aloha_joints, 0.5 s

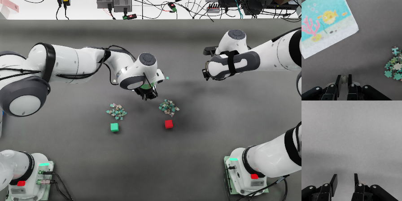R joints 17 9 -3 -142 0 151 8, 460 -401 84, 0 0 -100, 13 -99 0, 35. L joints -39 41 -19 -98 17 133 -44, 359 -24 47, -4 4 -100, -40 -92 -2, 17. Camera -80 -29 1024, 40 -3 -92, -3 -100 2
[-0.687, 0.715, -0.334, -1.706, 0.298, 2.319, -0.761, 0.19, 0.302, 0.165, -0.052, -2.480, 0.000, 2.635, 0.144, 0.39]

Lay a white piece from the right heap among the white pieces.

[-0.523, 0.606, -0.362, -1.915, 0.338, 2.455, -0.473, 0.18, 0.302, 0.165, -0.052, -2.480, 0.000, 2.635, 0.144, 0.40]
